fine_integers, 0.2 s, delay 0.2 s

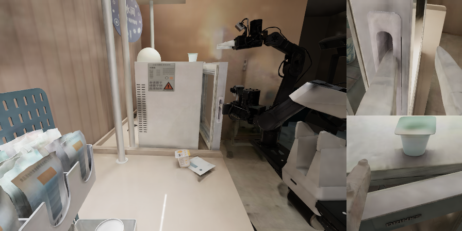R 322 -393 543, 97 -20 -12, -21 -98 -1, 79. L 323 -202 261, 25 -97 -1, -97 -25 1, 34. Camera 559 550 428, 1 -96 -28, -100 -1 0
32208,-39324,54290,22479,-2435,19886,7875,32303,-20156,26116,14004,-10795,13801,3423

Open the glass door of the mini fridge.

20479,-36537,51952,22494,-1710,20676,4784,30441,-19306,26512,13828,-10834,13819,2798
